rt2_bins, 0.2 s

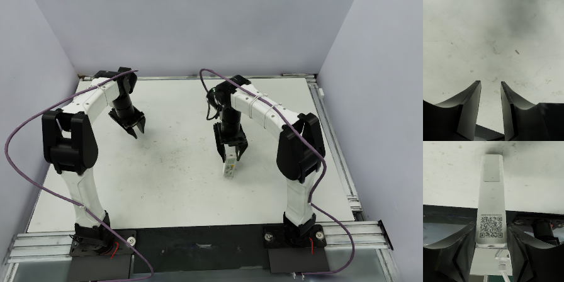R 230 -108 144, -17 0 -99, 10 -100 -2, 36. L 371 228 101, 7 7 -99, 72 -69 0, 29. Camera -185 -26 867, 55 -2 -83, -4 -100 1

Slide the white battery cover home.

0 128 127 128 126 128 128 255 128 128 128 128 128 128 170
